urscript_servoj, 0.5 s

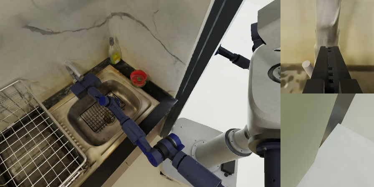R joints -97 66 112 -142 25 42 -8, 444 -426 184, 92 0 -39, 11 -96 26, 82. L joints -4 112 -65 -15 38 9 -56, 887 76 254, 91 -34 -23, -34 -94 3, 0. Camera 328 415 946, 21 -48 -85, -92 -40 0
servoj([-1.6970, 1.1527, 1.9576, -2.4708, 0.4430, 0.7343, -0.1398]) # right
rq_move(1) # right
servoj([-0.0625, 1.9465, -1.1270, -0.2686, 0.6680, 0.1551, -0.9833]) # left
rq_move(255) # left

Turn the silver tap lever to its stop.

servoj([-0.1011, 1.9458, -1.3711, -0.1737, 0.8227, 0.0711, -1.0624]) # left
